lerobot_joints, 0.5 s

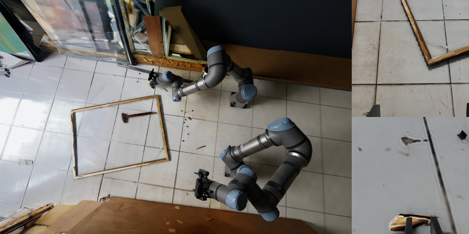R joints -81 -137 -92 -7 80 14, 818 -351 16, 58 -8 -81, -14 -99 0, 22. L joints -44 -53 -111 -86 71 42, 372 372 426, 46 0 -89, 0 -100 0, 87. Camera 505 205 1368, 3 -20 -98, -99 -14 0
{"right_j1.pos": -80.5, "right_j2.pos": -136.7, "right_j3.pos": -92.2, "right_j4.pos": -6.6, "right_j5.pos": 79.9, "right_j6.pos": 13.7, "right_grip.pos": 25, "left_j1.pos": -43.8, "left_j2.pos": -53.5, "left_j3.pos": -110.6, "left_j4.pos": -85.8, "left_j5.pos": 70.7, "left_j6.pos": 42.5, "left_grip.pos": 100}

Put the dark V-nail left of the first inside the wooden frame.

{"right_j1.pos": -79.8, "right_j2.pos": -131.8, "right_j3.pos": -98.0, "right_j4.pos": -5.7, "right_j5.pos": 79.5, "right_j6.pos": 14.3, "right_grip.pos": 25, "left_j1.pos": -43.8, "left_j2.pos": -53.5, "left_j3.pos": -110.6, "left_j4.pos": -85.8, "left_j5.pos": 70.7, "left_j6.pos": 42.5, "left_grip.pos": 100}
